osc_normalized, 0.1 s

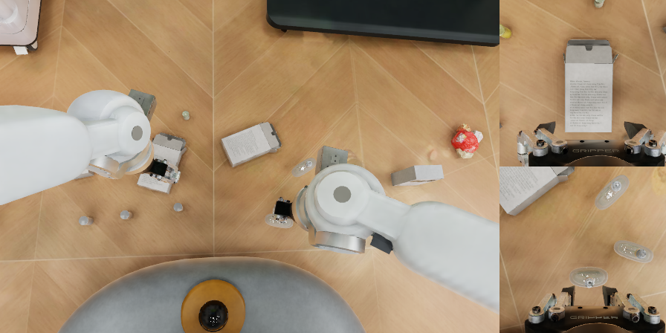R 338 -161 117, 0 0 -100, -25 -97 0, 35. L 446 129 75, 0 0 -100, -30 -95 0, 90. Camera 306 -3 776, 21 -12 -97, -5 -99 11

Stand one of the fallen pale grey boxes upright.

[0.000, 0.000, 0.000, 0.000, 0.000, 0.000, 0.33, 0.007, -0.002, -0.074, 0.000, 0.000, 0.000, -0.77]
